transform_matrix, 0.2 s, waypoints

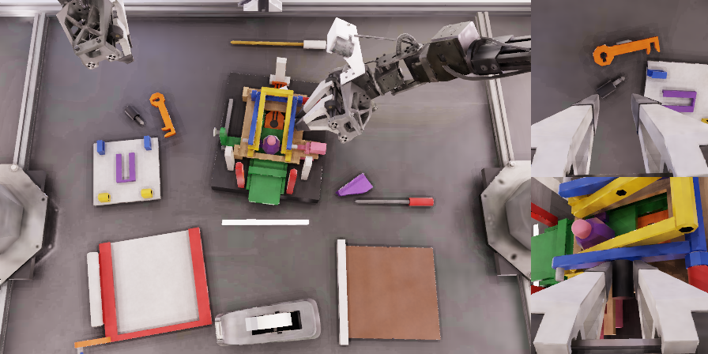R 160 -68 68, -21 81 -55, 86 -12 -50, 13. L 227 206 183, -9 -27 -96, -97 -19 14, 22. Camera -161 14 798, 30 -2 -96, -1 -100 1
right matrix: 0.468 0.859 -0.209 0.160 0.579 -0.119 0.807 -0.068 0.668 -0.498 -0.553 0.068; gripper: 0.013
left matrix: 0.220 -0.972 -0.085 0.227 -0.944 -0.190 -0.270 0.206 0.246 0.140 -0.959 0.183; gripper: 0.022

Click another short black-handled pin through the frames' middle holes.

right matrix: 0.468 0.859 -0.210 0.160 0.580 -0.119 0.806 -0.068 0.667 -0.498 -0.554 0.068; gripper: 0.000
left matrix: 0.066 -0.991 -0.115 0.232 -0.957 -0.030 -0.288 0.223 0.282 0.129 -0.951 0.171
